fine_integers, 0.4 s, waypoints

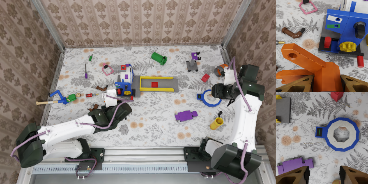R 247 -361 217, 50 6 -87, -3 -100 -9, 34. L 237 144 142, 82 4 -56, 9 -99 7, 26. Camera -158 1 948, 49 3 -87, 0 -100 -3
24692,-36136,21677,-29631,810,-7876,3409,23699,14446,14249,27605,1796,14583,2571

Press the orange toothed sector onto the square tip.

23840,-35620,21865,-29520,418,-7558,3532,24298,12581,15730,25113,3229,15422,0
